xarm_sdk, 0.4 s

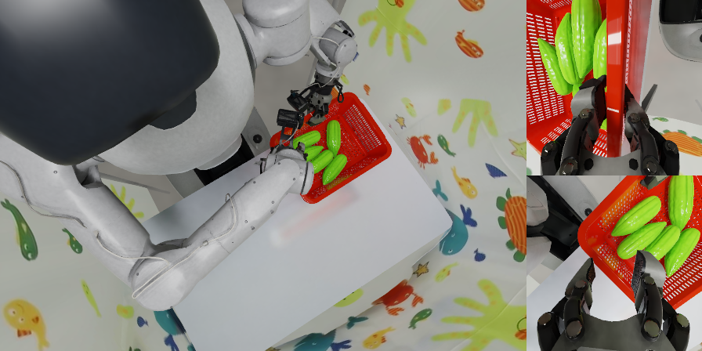R 153 202 186, -34 34 -87, 68 73 2, 49. L 97 343 91, 42 -46 -78, -89 -2 -46, 12. Camera 283 26 958, -13 8 -99, 54 84 0
right.set_servo_cartesian([152.9, 202.4, 185.9, 178.5, -29.0, 137.8])
right.set_gripper_position(348)
left.set_servo_cartesian([97.3, 343.0, 90.7, -149.3, -24.6, -102.5])
left.set_gripper_position(87)

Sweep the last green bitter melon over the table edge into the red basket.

right.set_gripper_position(347)
left.set_servo_cartesian([105.6, 341.4, 76.5, -148.6, -24.5, -102.9])
left.set_gripper_position(0)
